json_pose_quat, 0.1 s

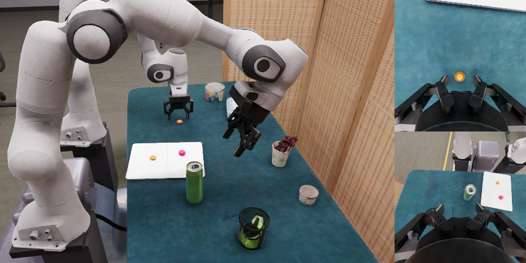R 518 -215 256, -50 -6 -86, -13 99 1, 85. L 399 324 23, -1 1 -100, -100 -1 1, 68. Camera 320 -956 831, 11 82 -57, 99 -13 0
{"right": {"position": [0.518, -0.215, 0.256], "rotation": [0.260, 0.065, -0.963, 0.014], "gripper": 0.085}, "left": {"position": [0.399, 0.324, 0.023], "rotation": [0.000, 0.710, -0.704, -0.004], "gripper": 0.068}}

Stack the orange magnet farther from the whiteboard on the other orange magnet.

{"right": {"rotation": [0.261, 0.065, -0.963, 0.014]}, "left": {"position": [0.402, 0.323, 0.019], "rotation": [0.004, 0.710, -0.704, 0.002]}}
